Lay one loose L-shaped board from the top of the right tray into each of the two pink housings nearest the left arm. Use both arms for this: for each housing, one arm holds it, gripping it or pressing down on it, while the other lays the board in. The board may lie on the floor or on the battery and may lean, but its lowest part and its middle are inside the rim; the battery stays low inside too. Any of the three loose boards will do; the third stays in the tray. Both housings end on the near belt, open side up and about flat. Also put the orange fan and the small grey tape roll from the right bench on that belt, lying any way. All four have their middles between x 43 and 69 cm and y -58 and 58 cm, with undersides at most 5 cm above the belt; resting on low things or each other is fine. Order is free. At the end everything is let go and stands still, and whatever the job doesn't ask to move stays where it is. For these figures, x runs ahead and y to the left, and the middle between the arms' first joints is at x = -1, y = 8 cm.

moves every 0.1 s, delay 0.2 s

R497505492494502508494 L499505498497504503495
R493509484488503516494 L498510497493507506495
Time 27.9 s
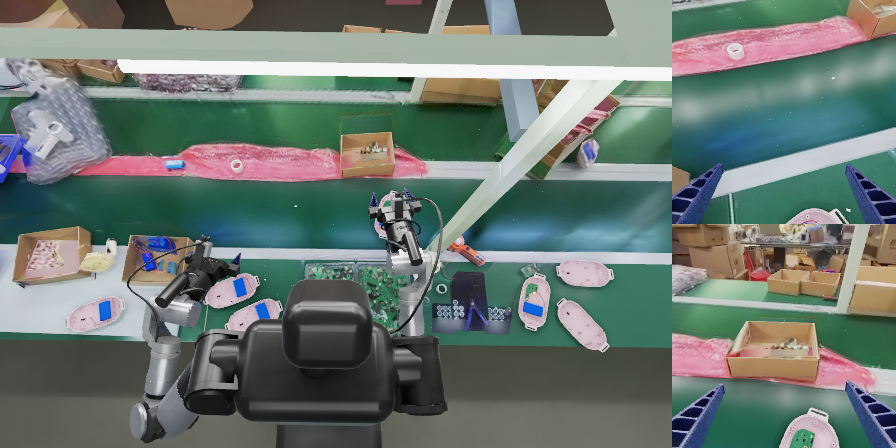C570 R548777385487524596599497514104e559776255 L414782335522559578596499473103e393754219

R491511477483506523488e500500501 L497514496491510509490
R491513474480508526491e504499503 L498516495490513510492
R489513472479509525485 L497518495488514510488
R489512472478511525490 L496518495488515510492
R490512472478512524485e497499508 L497517495489516509488
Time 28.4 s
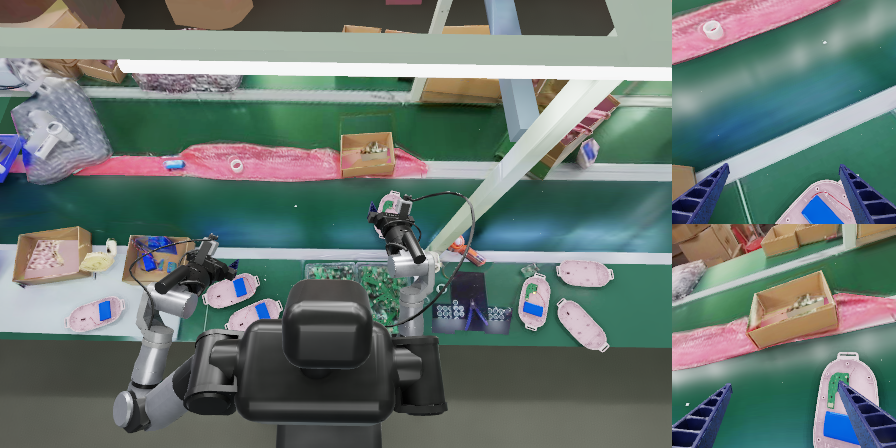C570 R544784374484545588593535499089e557776255 L414789332525573564590507456091e385749226

R491513473479514523490e504498508 L497518494489516508491
R492515472478515520486 L496518495488516508487
R490515471477516519490 L496518495488516507491
R492514472477518518485e496498509 L496517495489517506488
R493514472477519517490e502498508 L496518494489517505492
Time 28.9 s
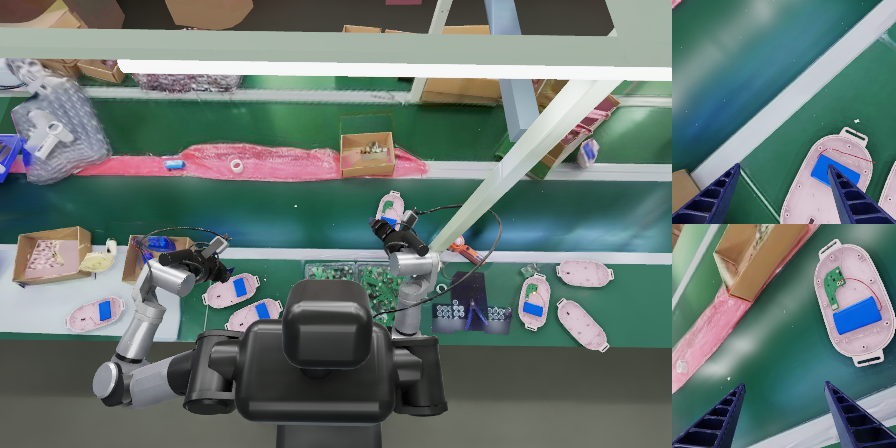C570 R539791361479567571569562461069e554776259 L412797329528587541574509433074e376740239

R495516471477519513487 L496518495489517505488
R495516471477520512491 L496517495489517504491
R496516471477522511495e533496503 L496517495489516503488
R498517470477523509500 L496518495489516502491
R502521466475523505500e561486503 L497518495494509501487
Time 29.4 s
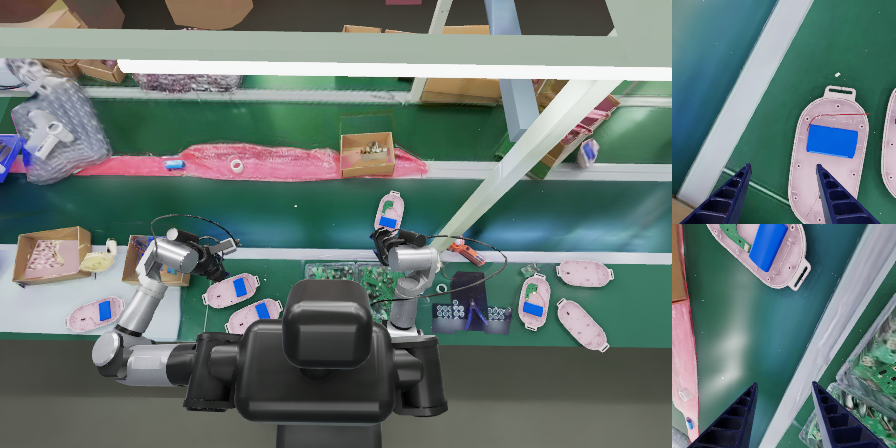C570 R535799345478586546528551418047e550775263 L411806326528595514547499412056e374737255

R502521466475524504500e548484506 L497519496498501500490
R503521471477524501500 L496519494500500500488
R502522473478524500500 L497518494500500500492
R503523478486514499500 L498515494500500500491
R505523482494505498500e517495491 L498513495499500500494
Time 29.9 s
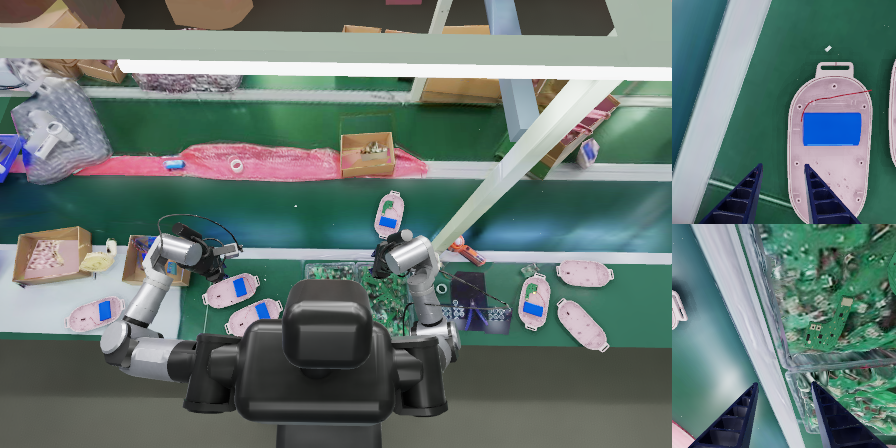C570 R535809330480597516480512403047e574770265 L408815323527596502535492407036e376739261

R504520487498502498500e519493490 L498511496499500500494e498497499
R505516491 L498509497e498496499
R502508496 L498504499
R501503498e505497500 L499502499
Re504497502
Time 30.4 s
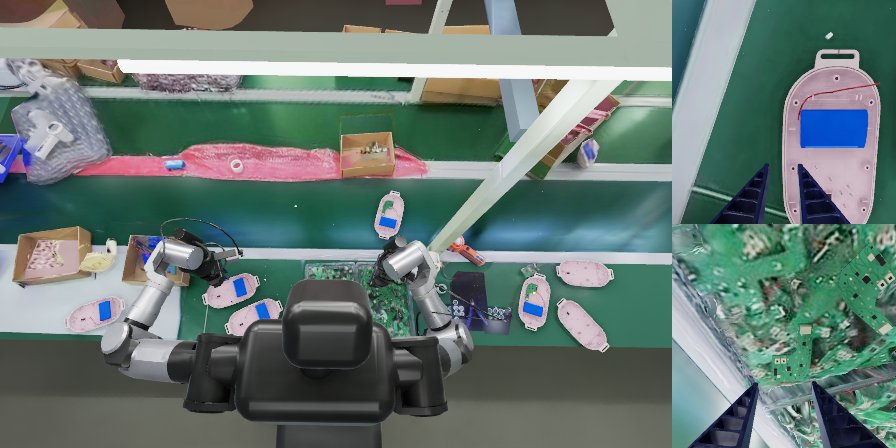C570 R536819322483598506467500406047e581767262 L407822321527596501535491407025e376740259

hold
hold
hold
R500501500 L500502500
R500503499 L500504499
R500504498e513491503 L501505499
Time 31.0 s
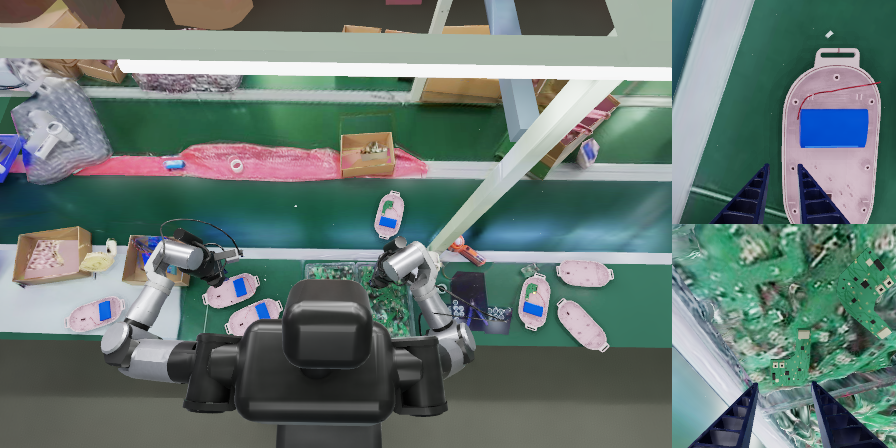C570 R537819321484598506467500406047e583766261 L407822321527596501535491407025e376740259

R500504498e517488505 L500504499
R501503498 L500504499
R500504498 L500505499
R501504498499499500500 L501505498e498495501
R501503498e511491504 L500504499e497493501
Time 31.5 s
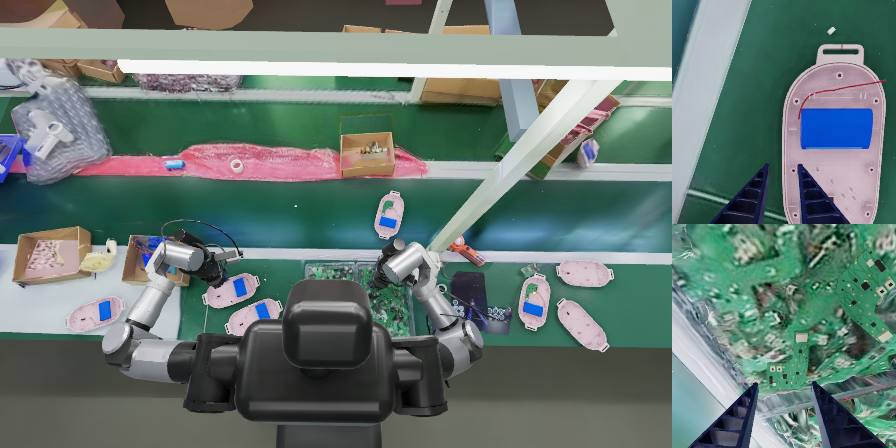C570 R536821321483598506467500406047e587763262 L407824321527596501535491407025e377740259

R501503499e512489505 L499503500
R501504500 L500503501
R500505499 L501504501
R500503500 L501503501
R500503499e506494501 L501503501
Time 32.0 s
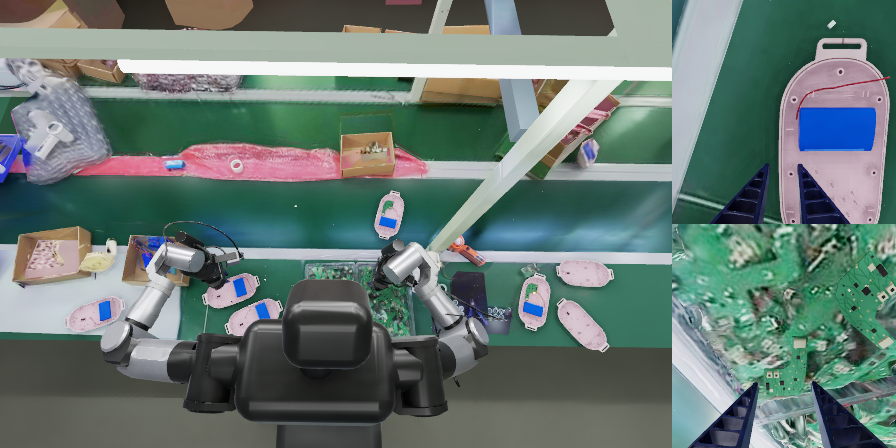C570 R536822320483598505468500405047e590761263 L407826320527596501535491407025e376739259

R500503499e507493502 L501504501
R502502500 L501505501e498496503
L501503501e498494503
R500502500
R500503500
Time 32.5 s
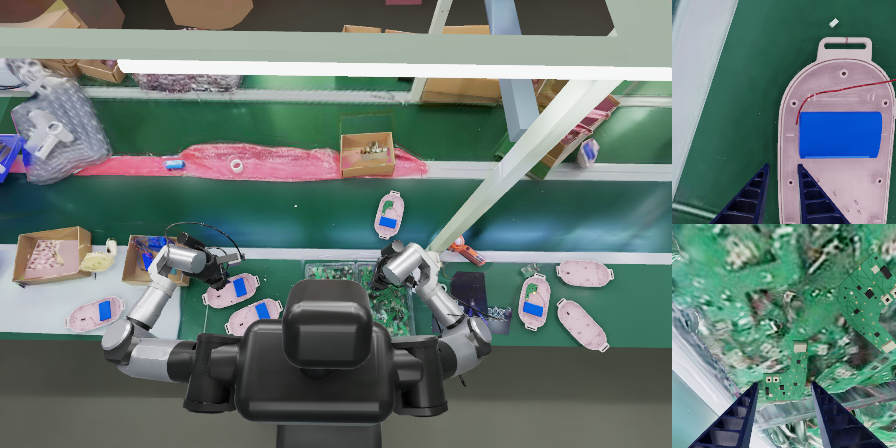C570 R536824320484599505468500405047e591759264 L407828320527596501535491407025e376740260

R501504500 L500499502
R500504500 L500499502
R500504499e504497500
R500500500
R500500500
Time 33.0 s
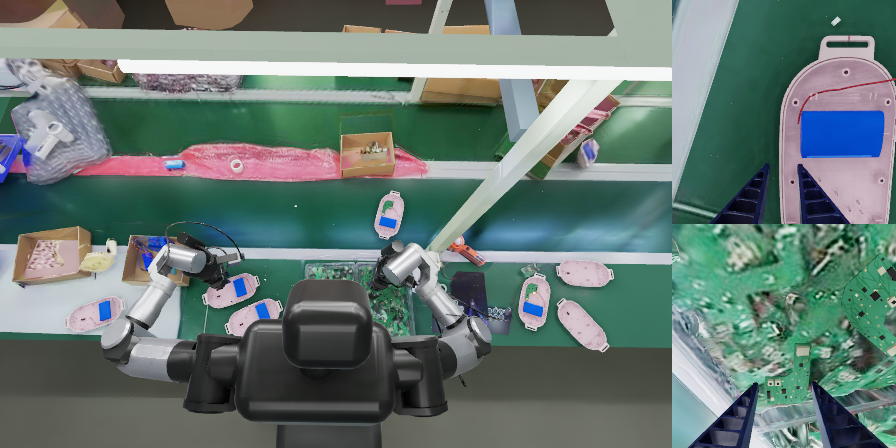C570 R536825320483598506468500405047e591759264 L407829320527596501535491407025e376739260

hold
hold
R500502499 L500503500
R500503499 L500505500
R500502499500500500478 L500504500500500500475
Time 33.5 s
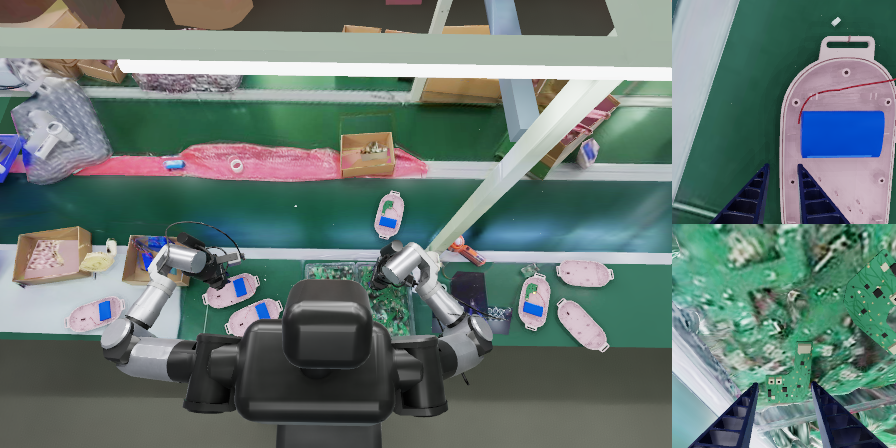C570 R536824321483598505468500405047e592759265 L407829320527596501535491407025e376739260

R500502499500500500478 L501502500500501500475
R501502499500500500486 L501501500500501500488
R501502499500500500494 L501501500500500500495
R501502499500500500494 L501501500500500500495
R501502499500500500494 L501501500500500500495
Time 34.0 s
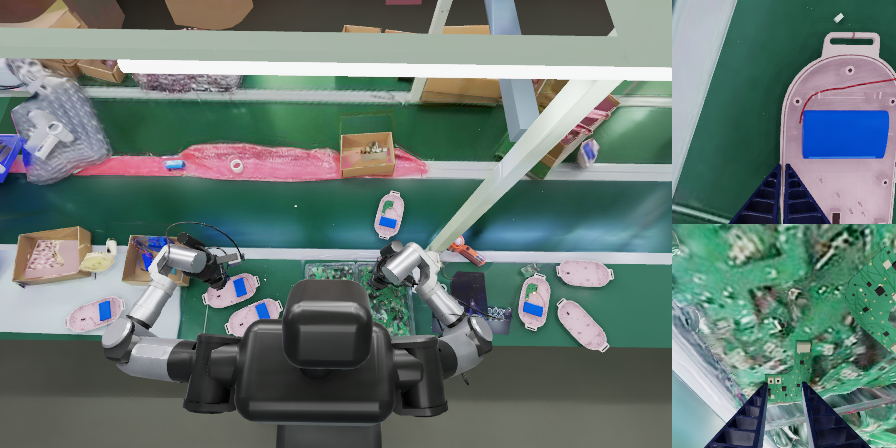C570 R536825321483598506468500405031e592759265 L407830320527596501535491407006e377739261

R501498499500500500504 L501496500496500498495
R501494498 L501490500493500497495
R501483499 L500481502490500496495
R501473501 L500475501488500495500
R501481503 L500483503493500497500
R501493502 L500495502
hold
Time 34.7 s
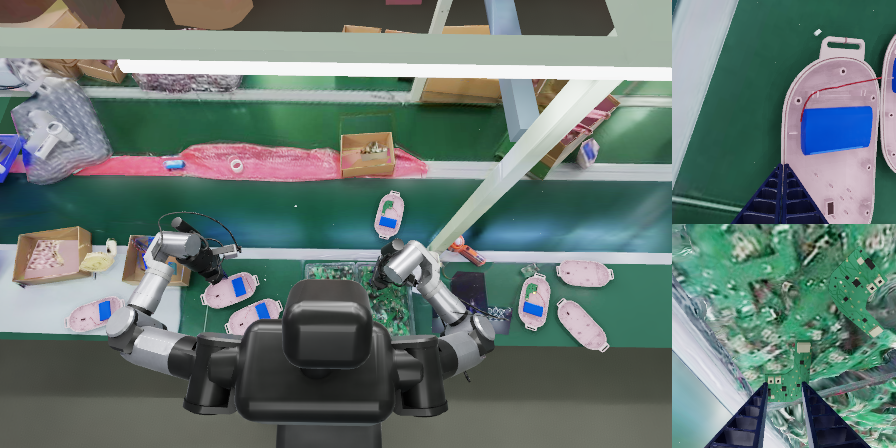C570 R536818320483598505468499405031e593757266 L407822320532594486535475410003e378738268

hold
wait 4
R498498504500501500500 L509498505
R495497507500502500500 L517496509
R491496511500503501500 L527494516
R491496512500504500500e498495514 L533493519
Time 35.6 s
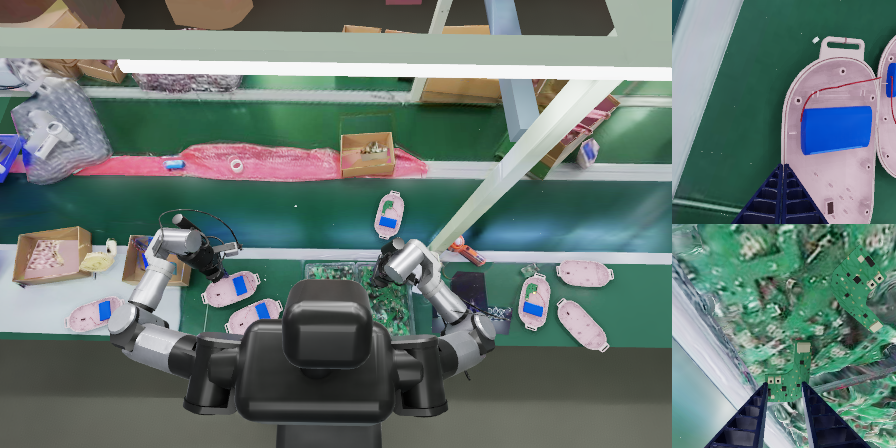C570 R536817321483598506467500406030e593757267 L409821321533593485534473410003e380739271

R490495515501505500500e497493517 L543491524
R489495517501504500500 L548490527
R487496520501505501500 L552491530501495501497
R485496521500506501500 L552493530501488502497
R484496524500507501500 L553496529501477502497
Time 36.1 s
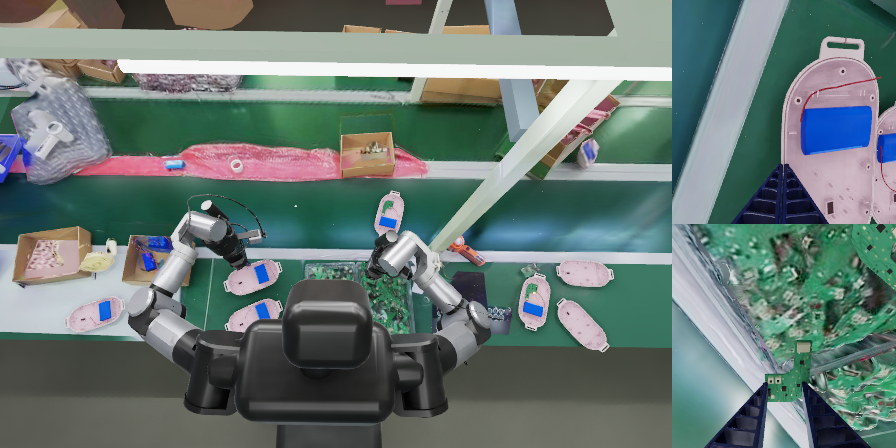C570 R532814328483598508460500408030e590756273 L428818330533593485534473410003e387742281

R483497526501507501500e486495523 L552497530501469502497
R482498527501507501500e486494523 L552498529501467500497
R482499528501507501500 L552498529501466499497
R482500528501507501500 L552499529501466497497
R483501527500507501500 L553499529501467496497
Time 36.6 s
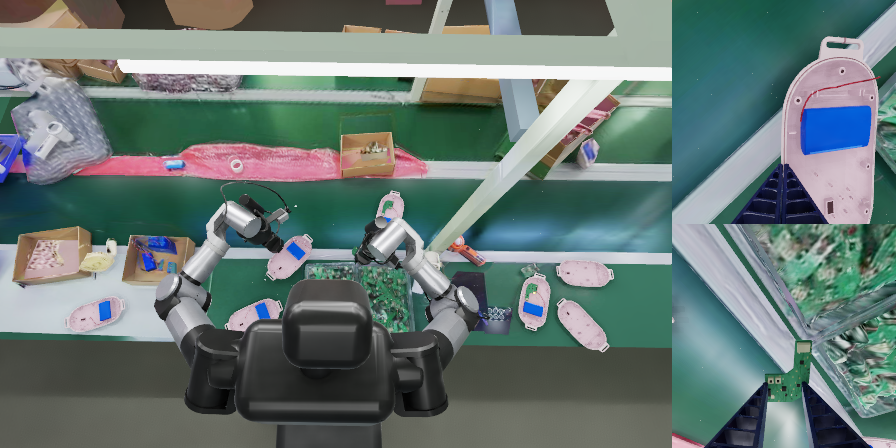C570 R523812342482598511448500415030e582755284 L457816346533594503576475440003e402749292

R484503525500507501500 L551500528501467495498
R485505523501507501500 L551499528501467494498
R486509519501506501500 L546503525501479495498
R487512516500505501500 L543506523501491497498
R490515512500505501500 L531515519500496499498
